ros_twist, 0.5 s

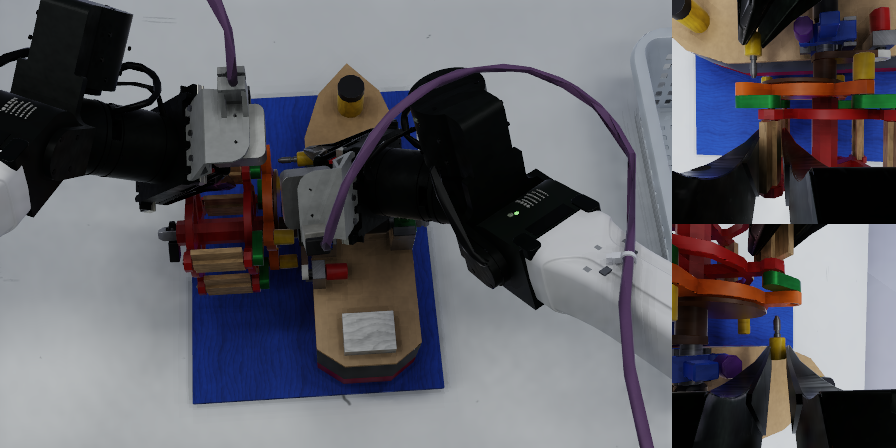R 352 24 141, 28 86 -43, 75 8 66, 12. L 334 103 151, 18 -75 -64, -98 -8 -17, 13. Camera 4 4 860, 37 0 -93, 2 -100 1

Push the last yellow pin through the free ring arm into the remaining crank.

right_twist: {linear: {x: -0.001, y: 0.012, z: 0.000}, angular: {x: 0.01, y: -0.02, z: -0.01}}
right_gripper: {position: 0.000}
left_twist: {linear: {x: 0.000, y: 0.000, z: 0.000}, angular: {x: 0.00, y: 0.00, z: 0.00}}
left_gripper: {position: 0.000}
